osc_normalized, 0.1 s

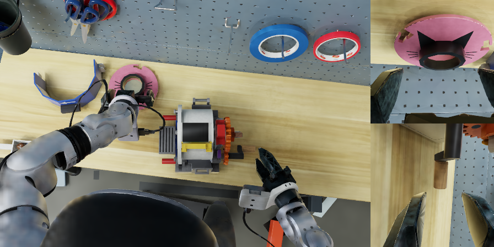R 224 -172 74, 76 45 -47, 49 7 87, 37. L 342 144 52, 63 7 -77, -12 99 -1, 81. Camera 105 -19 811, 23 3 -97, 14 -99 0

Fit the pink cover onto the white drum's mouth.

[0.000, 0.000, 0.000, 0.000, 0.000, 0.000, 0.12, 0.000, 0.000, 0.000, 0.000, 0.000, 0.000, -1.00]
